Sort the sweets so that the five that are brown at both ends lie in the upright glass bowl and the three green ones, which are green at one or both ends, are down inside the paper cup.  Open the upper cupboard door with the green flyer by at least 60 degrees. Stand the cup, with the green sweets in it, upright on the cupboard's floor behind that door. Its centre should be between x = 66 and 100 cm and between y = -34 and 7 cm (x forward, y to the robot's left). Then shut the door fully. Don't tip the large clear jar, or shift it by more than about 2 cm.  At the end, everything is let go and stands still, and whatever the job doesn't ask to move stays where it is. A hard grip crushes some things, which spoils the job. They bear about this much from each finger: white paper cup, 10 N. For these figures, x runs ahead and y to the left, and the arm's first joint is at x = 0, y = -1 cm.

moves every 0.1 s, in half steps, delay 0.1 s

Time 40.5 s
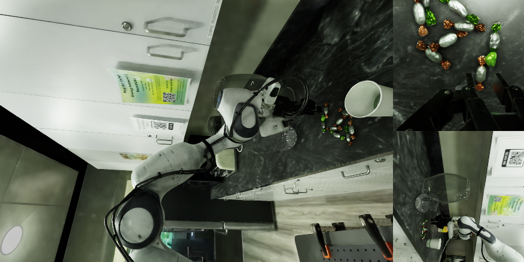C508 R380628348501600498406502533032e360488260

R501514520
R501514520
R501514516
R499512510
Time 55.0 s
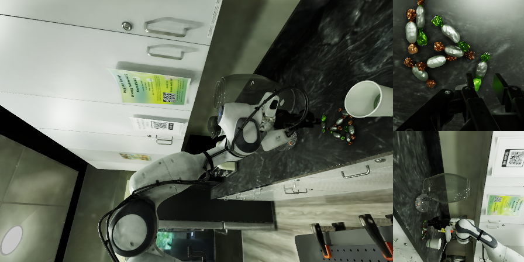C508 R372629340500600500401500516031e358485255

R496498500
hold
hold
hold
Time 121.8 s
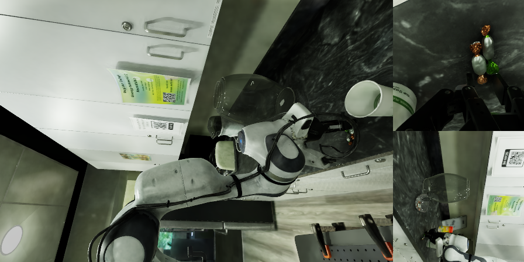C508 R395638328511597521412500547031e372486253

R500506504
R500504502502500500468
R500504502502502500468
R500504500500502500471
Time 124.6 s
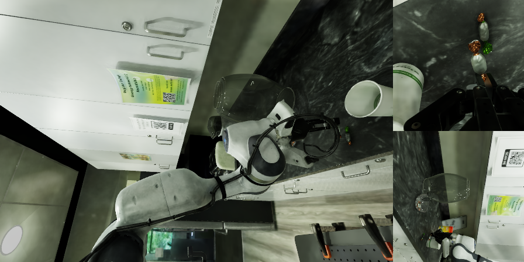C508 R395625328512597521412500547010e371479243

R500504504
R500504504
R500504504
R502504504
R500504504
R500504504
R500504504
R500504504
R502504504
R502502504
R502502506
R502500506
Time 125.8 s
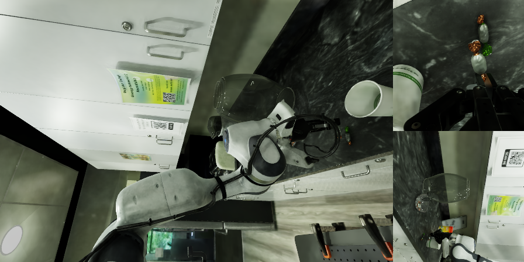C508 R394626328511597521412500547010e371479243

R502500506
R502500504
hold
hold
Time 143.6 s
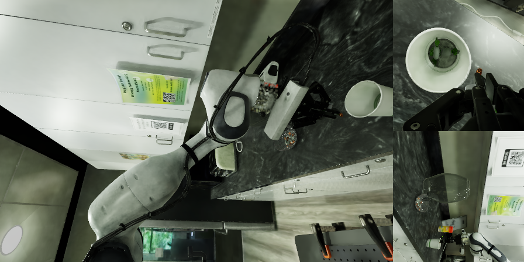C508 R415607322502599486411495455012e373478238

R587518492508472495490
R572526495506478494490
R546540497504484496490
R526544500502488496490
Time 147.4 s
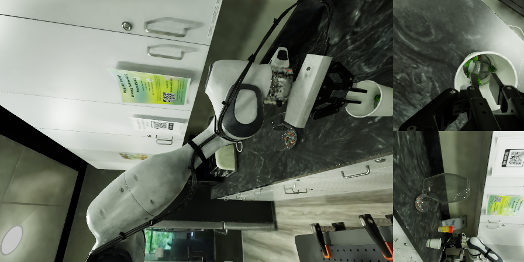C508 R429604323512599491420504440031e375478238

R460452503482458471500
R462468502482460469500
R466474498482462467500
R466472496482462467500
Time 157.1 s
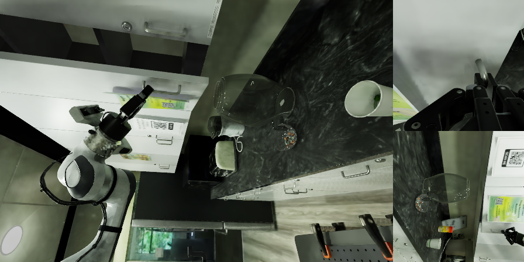C508 R392484339552560561576500436010e354473183

R439500416506512496490
R446500430504510496490
R442500432504510494490e484526441
R438500432504510494490e481526445
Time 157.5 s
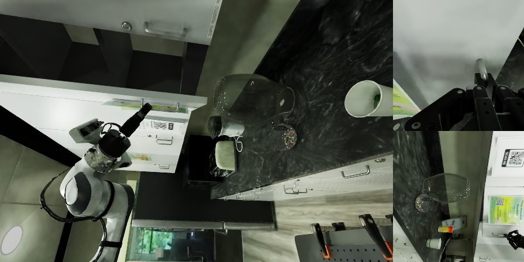C508 R385484328557560557571500429009e351476175

R430500429506512494490
R441498444506508496490
R437498444506508496490
R431498446504510496490
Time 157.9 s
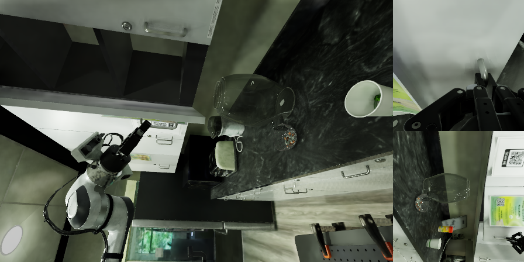C508 R377484319562559552565499424009e349478170

R424498441504512498490
R435498452502508498490
R431498453502506498491
R427498455502508498490
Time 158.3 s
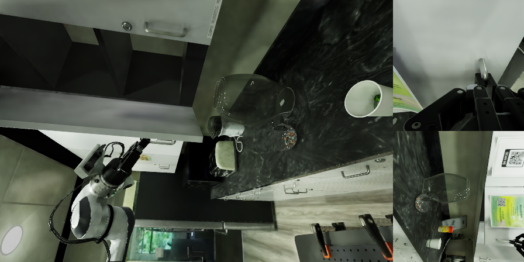C508 R368484311566558547558500419009e347480167

R419498453502512500491
R432498464500510500491
R430498467500510500491
R428498469500512500491
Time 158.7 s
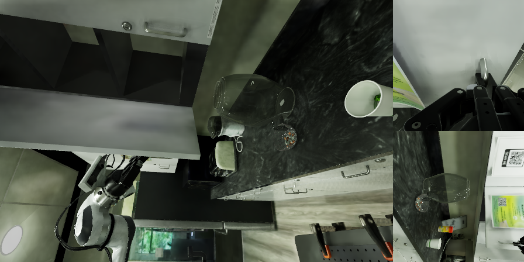C508 R357484304570557544553500415009e344481165

R420498467498514500491
R435498476498512500491
R433498478496514500491
R429498481496516502491
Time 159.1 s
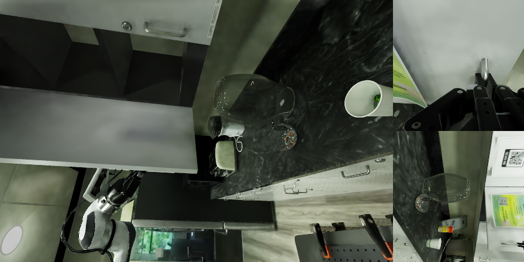C508 R346484299573556540547501412009e340481167

R419498479496518502491
R433498484496514502491
R429498487496514502491
R423498489496516502491e468480558
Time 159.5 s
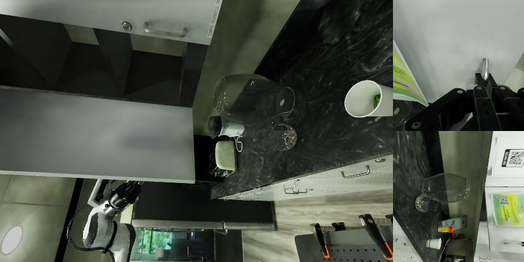C508 R335484295576556534540501408009e336479172

R413498488496518502491e463478572
R426498491496514502491
R422498495494514504491
R418498499494516504490
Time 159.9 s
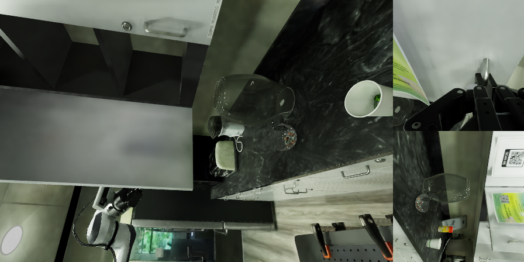C508 R324484293578556528532502405009e332477179

R412498500494516504490
R426498501494512504490
R434498504494510504490
R441498506494508504490
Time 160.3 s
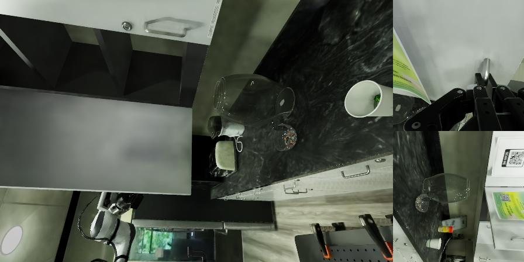C508 R313484293580556521524503403009e328475189

R447498507494508502490
R451498507494506502490
R459498507494504504490
R467498508494502504490
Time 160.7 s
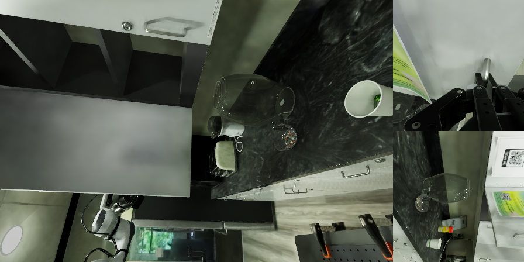C508 R307484293581556517519503402009e325474198

R472498506494500504490
R474498506494500502490
R474498506
R474498506
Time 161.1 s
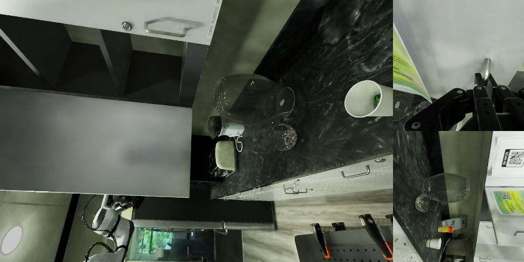C508 R303484293581557514516502401009e323474202

R478498507494498502490
R482498505
R486498505
R490498505
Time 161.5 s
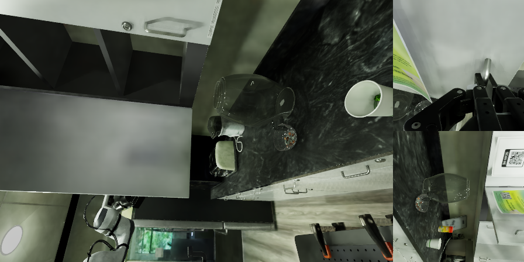C508 R302484294581556513515502401010e321475204

R492498503
R492498503496496502490
R492498503496496502490
R492498503
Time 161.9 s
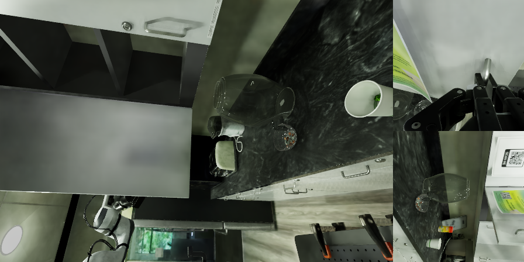C508 R301484294581557513515502401010e321475204

R494498504
R498498504
R500498504
R500498504
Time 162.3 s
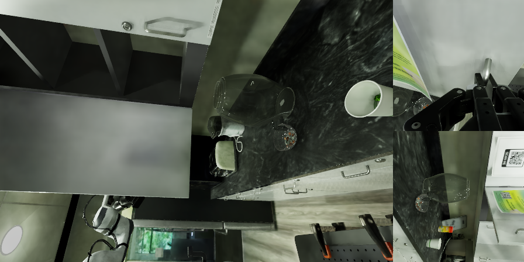C508 R301484294580558513516500401010e320475204

R500498504
R500498504
R500498504
R502498504
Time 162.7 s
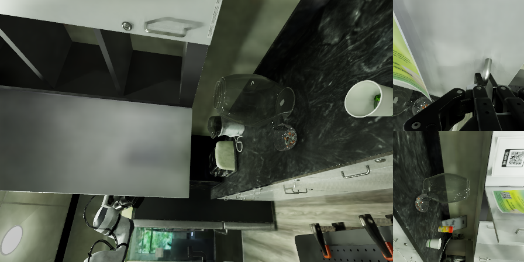C508 R300484294581558513517499401010e320475204

R502498504
R502498502
R502498502502500500525
R502498502502500500525
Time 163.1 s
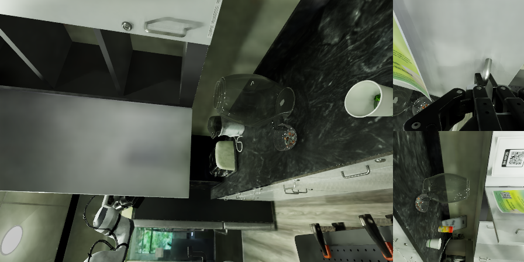C508 R300484294581558513517499401010e320475204

R502498502502500500525
R504500502502502500517
R508502503502502500508
R508504503
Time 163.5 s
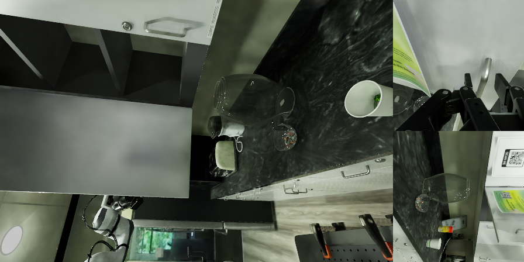C508 R300484294580558515518500402035e319476204

R508504503
R504504502
R502506500
R500506500
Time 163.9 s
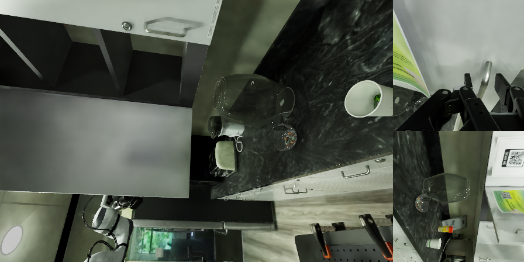C508 R300483294581558514517500402036e320476204

R500508500
R500508502
R500506502
R502504502
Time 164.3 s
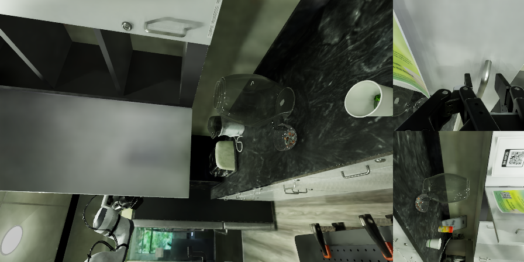C508 R300484294581557514517500402036e320475204

R482490497
R464478492
R452500475500502496500
R447522457501506492500
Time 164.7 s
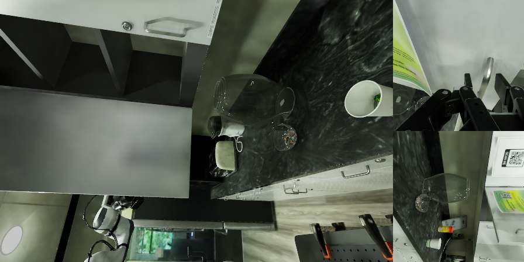C508 R298483294580557516519501402036e319476204

R455534449499508492500
R467554446499510490500
R483570449499510490500
R493586447499510490500
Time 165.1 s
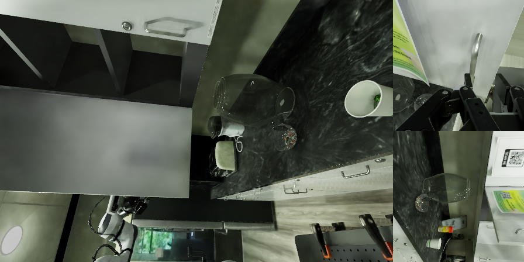C508 R292490289583554516517502402036e316477201

R499572456499508492500
R506576468499504492540
R511584479501500492540
R515596483501496492540
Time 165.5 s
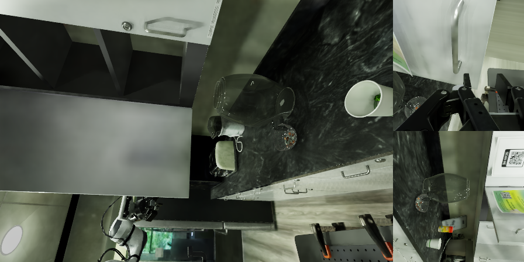C508 R292500283586548515516501401047e318477197

R513580485500496494540
R520582495500492494531
R526582506500490494521
R535588512503486492512
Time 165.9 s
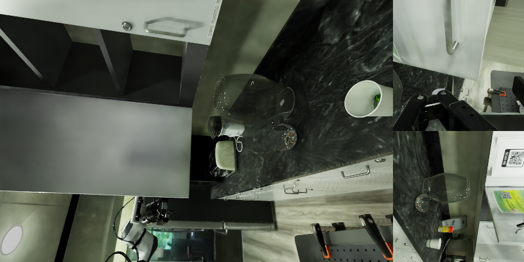C508 R294512283587545519521502402085e321476193

R531570512503488492500
R533568514503486488500
R535568518505484488500
R539574523505482486500
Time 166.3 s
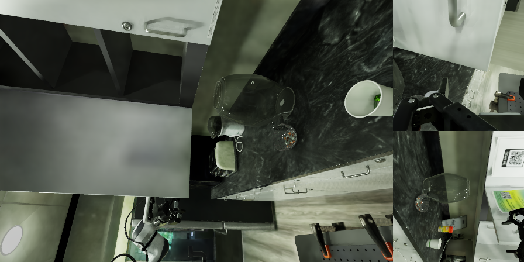C508 R298524286587542527529501404088e325475191

R535558516505486488500
R539558517507486488500
R541558519507486488500
R547564521509484489500
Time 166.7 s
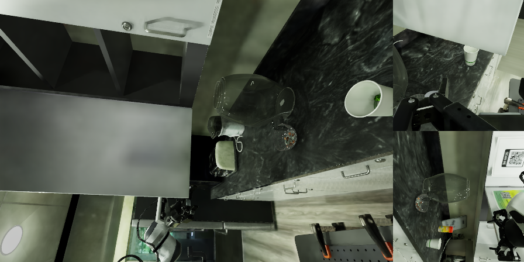C508 R303536289586537535537500407088e327475189

R541548515509488489500
R547546515509488489500
R551546517509488491500
R557554522509488491500
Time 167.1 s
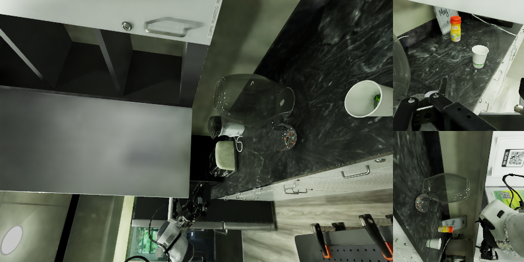C508 R308547292584533542545500411088e329475188

R549540517506492492500
R553540515506492492500
R557540518506492494500
R563546522508492495500
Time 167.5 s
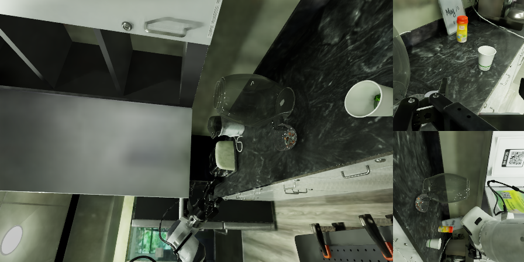C508 R315556295583530547550499413088e329475187

R555532518508496495500
R559532516506498494500
R565534520506500496500
R575540525
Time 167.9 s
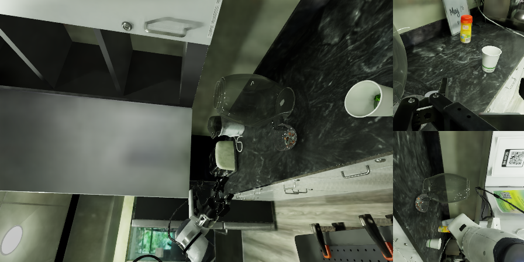C508 R323564297582528550553499415088e329475187

R565532524
R569532522
R571534523502504502500
R579538525
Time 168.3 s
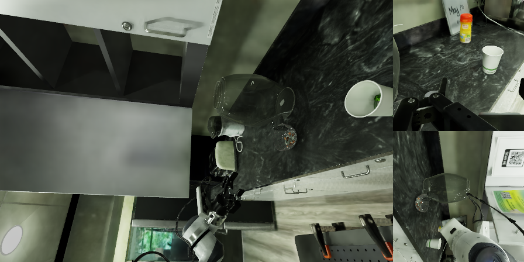C508 R332571299582527551553500415088e328474189

R567530520e498494528
R571530521502508502500e500492534
R575532521500510504500
R585536523500512506500
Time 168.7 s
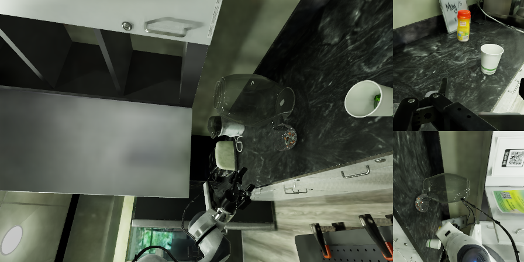C508 R342577301582528550552500415088e329474194

R571528521500510506500
R573528521500510506500
R577530521500510506500
R587532524502512506500
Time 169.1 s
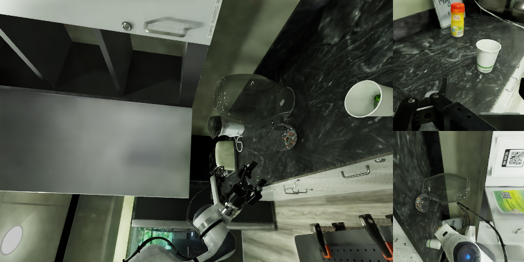C508 R353583304583532546549499413088e329472200

R573526519502512504500
R575530519500512506500
R577532521500512506500
R587536524500512506500e547492579
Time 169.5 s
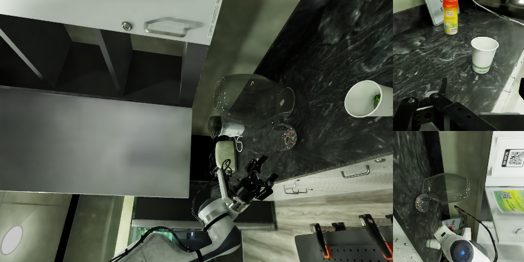C508 R363588306584534543546500411088e332471208

R573530519500510506500
R575534519500512506500
R577534521500512506500
R587534526502512506500
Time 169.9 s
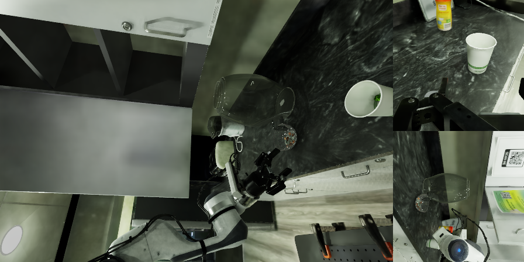C508 R374595307584537540543499410088e339471218

R575524523502512504500
R576524527502514504500
R580524531502514504500
R590528534502514504500
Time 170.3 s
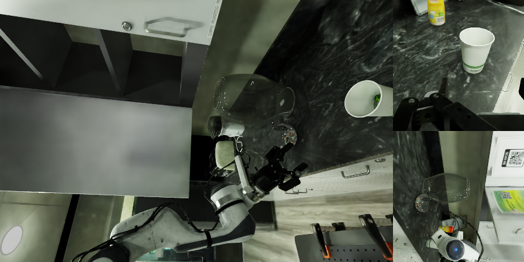C508 R383601309584540537540499408088e348471227

R578522529502514502500
R578530529502514502500
R574532531502512500500
R574532531504510500500
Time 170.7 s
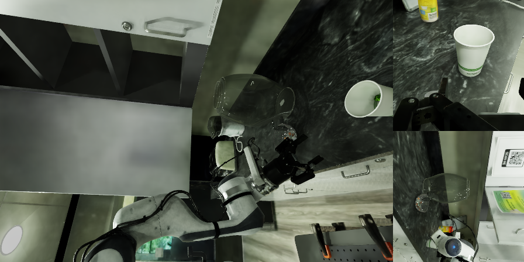C508 R393607311584542533537499407088e358474235

R570532529504510500500e569530551
R556520526504510500500
R548512525504508498500
R538504527504506496500
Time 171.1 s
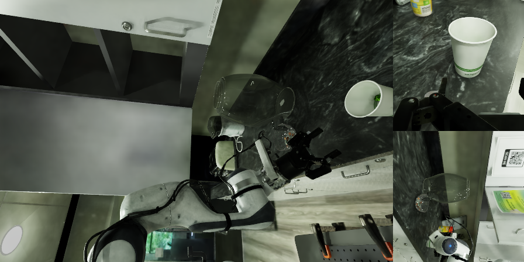C508 R400614312584545530535499406088e367478241

R535500524506506494500
R533498522506506494500
R533496522506504494500
R533494522506504494500
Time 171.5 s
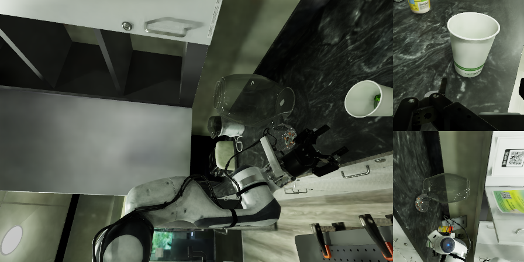C508 R402617313584545530535499406088e371480244

R533492522506504494500
R533492522504506494500
R531488520504506494500
R527484520506506492500
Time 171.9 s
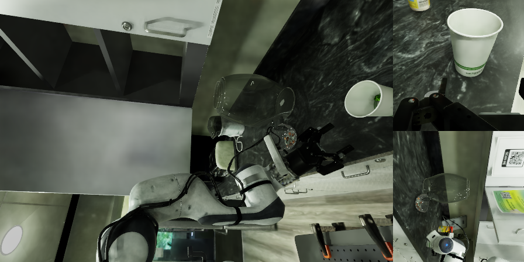C508 R404619314584546530534499406088e373482246

R525480518506504492500
R523478518506504492500
R523476516506504494500
R523474516506504494500
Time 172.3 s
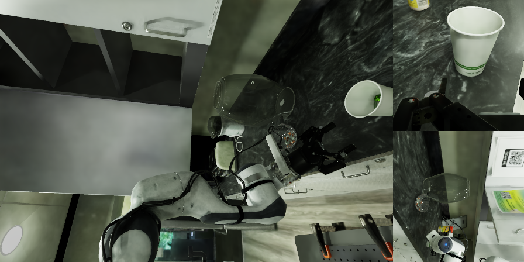C508 R405619314584545530534499406088e374482247

R519478513504504494500
R513484509
R508490503
R502496498
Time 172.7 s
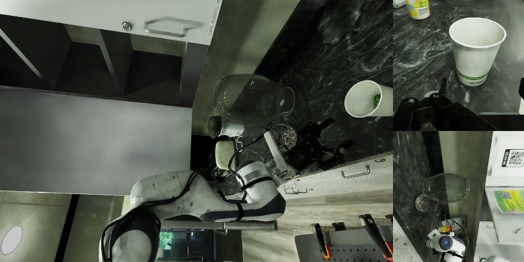C508 R407617316586542530533500405088e374482247

R500498496
R500498496
R500498496
R500498496
R500498496
R500498496
R500498496
R500498496
R500498496
R500498496
R500498496
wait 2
